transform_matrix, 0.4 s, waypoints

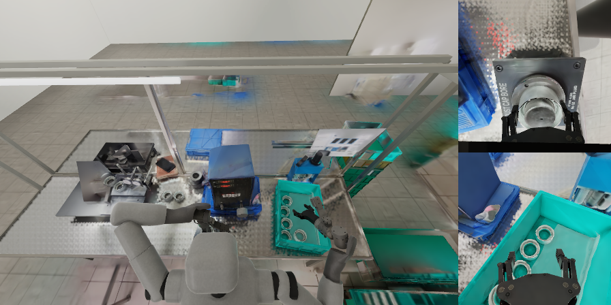R 360 -437 201, 76 31 -57, 38 -93 0, 72. L 266 100 109, 0 0 -100, -98 21 1, 72. Camera -51 -53 1168, 66 2 -75, 0 -100 -2
right matrix: 0.525 0.378 0.762 0.360 0.217 -0.926 0.309 -0.437 0.823 0.003 -0.568 0.201; gripper: 0.072
left matrix: -0.205 -0.979 -0.005 0.266 -0.979 0.205 0.004 0.100 -0.003 0.006 -1.000 0.109; gripper: 0.072

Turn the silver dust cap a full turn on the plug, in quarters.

left matrix: -0.207 -0.978 -0.005 0.266 -0.978 0.207 0.005 0.098 -0.004 0.006 -1.000 0.108
